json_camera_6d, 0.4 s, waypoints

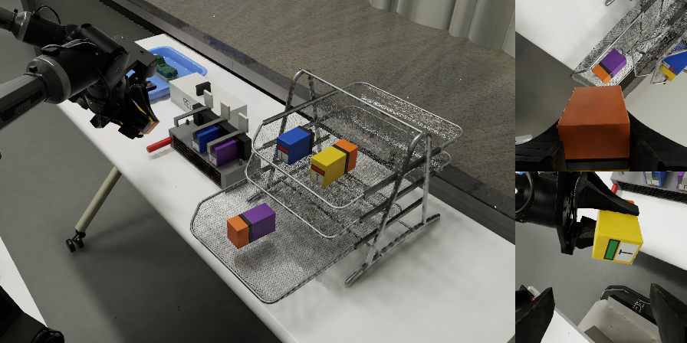R -250 -96 867, -17 26 95, 83 56 -1, 79. L -215 -91 973, 66 74 -9, 72 -67 -20, 36. Camera 704, 1 -79 -61
{"right": {"position": [-0.250, -0.096, 0.867], "rotation": [0.535, -0.787, 0.307, 0.828, 0.560, -0.007], "gripper": 0.079}, "left": {"position": [-0.215, -0.091, 0.973], "rotation": [0.209, -0.069, 0.975, 0.718, -0.666, -0.201], "gripper": 0.036}}

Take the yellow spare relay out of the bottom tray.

{"right": {"position": [-0.237, -0.101, 0.876], "rotation": [0.260, -0.946, 0.191, 0.964, 0.244, -0.104], "gripper": 0.080}, "left": {"position": [-0.213, -0.100, 0.968], "rotation": [0.237, -0.130, 0.963, 0.696, -0.668, -0.262], "gripper": 0.020}}
